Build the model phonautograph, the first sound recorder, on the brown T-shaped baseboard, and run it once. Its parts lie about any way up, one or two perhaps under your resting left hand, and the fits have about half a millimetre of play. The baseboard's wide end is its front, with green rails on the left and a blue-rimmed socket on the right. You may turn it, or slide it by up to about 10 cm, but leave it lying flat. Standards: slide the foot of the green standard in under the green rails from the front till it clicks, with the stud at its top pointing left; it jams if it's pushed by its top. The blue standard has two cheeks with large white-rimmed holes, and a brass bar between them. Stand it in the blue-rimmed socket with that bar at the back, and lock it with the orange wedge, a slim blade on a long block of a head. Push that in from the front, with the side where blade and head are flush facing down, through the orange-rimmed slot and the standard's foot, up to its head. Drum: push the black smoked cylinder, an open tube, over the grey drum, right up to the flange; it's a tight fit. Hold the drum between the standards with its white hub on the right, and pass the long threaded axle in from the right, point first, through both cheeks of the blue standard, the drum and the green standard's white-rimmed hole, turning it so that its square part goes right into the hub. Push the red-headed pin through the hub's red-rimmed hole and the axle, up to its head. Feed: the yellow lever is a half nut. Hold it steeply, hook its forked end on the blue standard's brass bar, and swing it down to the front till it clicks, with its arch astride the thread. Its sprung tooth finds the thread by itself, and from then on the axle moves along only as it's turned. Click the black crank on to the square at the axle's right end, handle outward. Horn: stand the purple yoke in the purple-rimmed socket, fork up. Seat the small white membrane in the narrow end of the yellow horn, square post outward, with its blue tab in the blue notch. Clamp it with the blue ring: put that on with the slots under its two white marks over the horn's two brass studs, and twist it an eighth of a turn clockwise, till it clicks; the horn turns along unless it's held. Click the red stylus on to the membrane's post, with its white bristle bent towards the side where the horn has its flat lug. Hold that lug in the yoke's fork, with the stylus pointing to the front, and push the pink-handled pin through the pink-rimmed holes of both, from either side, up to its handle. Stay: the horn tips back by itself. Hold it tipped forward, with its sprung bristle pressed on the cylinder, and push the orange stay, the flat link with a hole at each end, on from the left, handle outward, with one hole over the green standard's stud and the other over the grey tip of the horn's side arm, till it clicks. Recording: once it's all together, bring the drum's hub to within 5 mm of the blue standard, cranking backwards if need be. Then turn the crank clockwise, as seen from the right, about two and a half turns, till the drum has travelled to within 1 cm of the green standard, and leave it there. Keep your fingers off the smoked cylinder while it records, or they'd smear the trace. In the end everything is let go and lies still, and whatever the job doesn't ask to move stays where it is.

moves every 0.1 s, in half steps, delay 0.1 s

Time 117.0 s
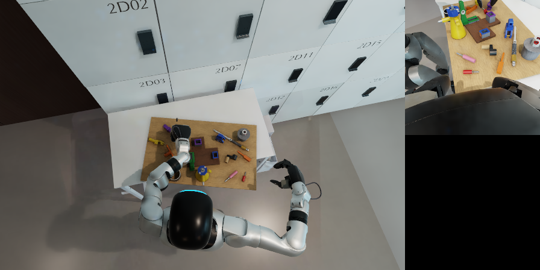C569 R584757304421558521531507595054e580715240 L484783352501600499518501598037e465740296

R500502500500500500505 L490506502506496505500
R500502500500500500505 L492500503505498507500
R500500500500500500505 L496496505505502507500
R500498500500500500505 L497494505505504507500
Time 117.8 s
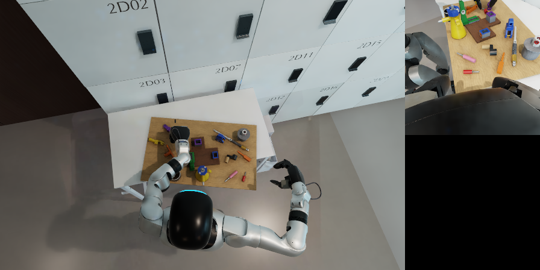C569 R584757304421558521531507595054e580715240 L482785352500600500515500599037e466741295

R500500500500500500505 L501494503
R500500500500500500505 L501496503
R500500500500500500505
R500500500500500500505
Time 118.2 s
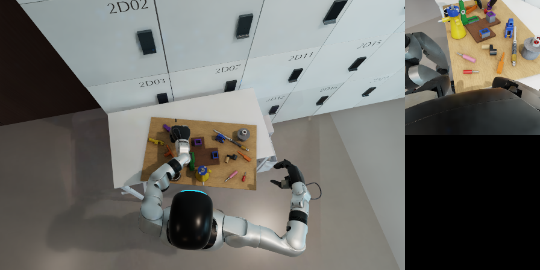C569 R584757304421558521531507595054e580715240 L483785353498600502516499599037e466741295

R500500500500500500505
R500500500500500500505 L500512500
R500500500500500500505 L499520502
R500500500500500500505 L497526501
R500500500500500500505 L495522497
R500500500500500500505 L497520496
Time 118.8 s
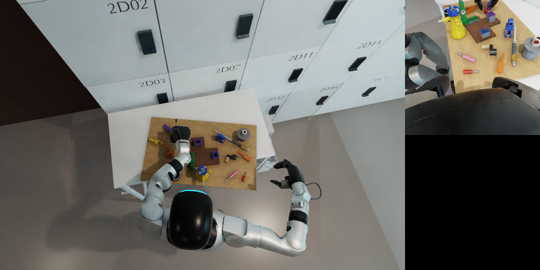C569 R584757304421558521531507595054e580715240 L482787353497600503517497599037e468741295

R500500500500500500505 L498520495
R500500500500500500505 L500524496
R500500500500500500505 L498524495
R500500500500500500505 L498526495
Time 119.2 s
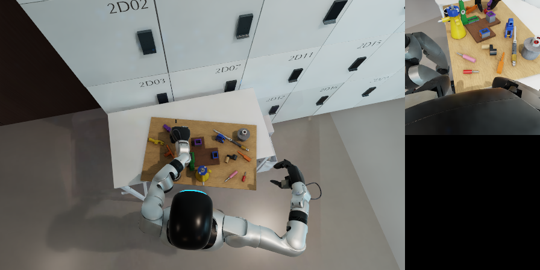C569 R584757304421558521531507595054e580715240 L482789353497600503517497599037e469742294

R500500500500500500505 L499516497
R500500500500500500505 L499510497
R500500500500500500505
R500500500500500500505
